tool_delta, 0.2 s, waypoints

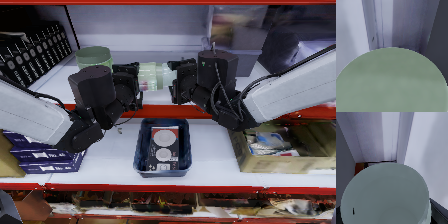R 12 230 450, -48 10 87, 3 99 -10, 69. L -90 237 439, 26 2 96, -2 -100 3, 80. Camera 332, 0 64 77, 100 0 0

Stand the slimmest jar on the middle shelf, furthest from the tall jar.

R530502485499505498459 L516504493498499500460
